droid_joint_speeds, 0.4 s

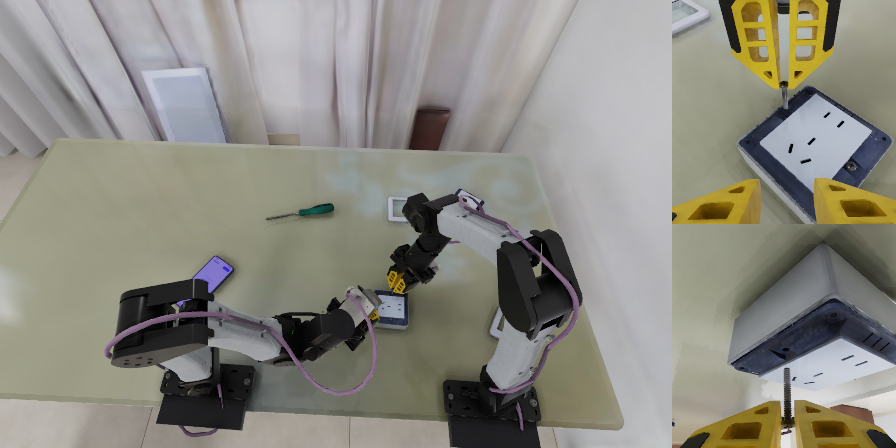R joints 26 107 72 -66 -32 73, 225 -102 78, -37 41 -83, -76 -65 2, 6. L joints -76 89 27 31 -26 -14, 162 -36 88, 61 -64 -46, -73 -69 -1, 23. Camera -128 18 895, 54 4 -84, 7 -100 0

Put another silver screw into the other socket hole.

[0.01, 0.02, -0.06, 0.09, 0.00, 0.01, 1.00, 0.00, 0.00, 0.00, 0.00, 0.00, 0.00, 0.75]
